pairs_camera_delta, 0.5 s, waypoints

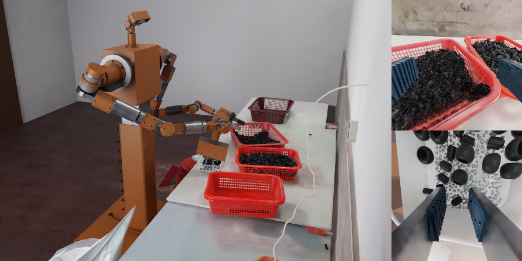R 70 194 2058, -17 84 52, 96 27 -12, 24. L 264 -29 2230, 88 44 -18, -33 31 -89, 88. Camera 916, 0 -94 -34

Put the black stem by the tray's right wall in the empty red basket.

R: position x=-2 y=+2 z=+2 rotation rx=+0.3 ry=-0.3 rz=+0.0 grip=-4
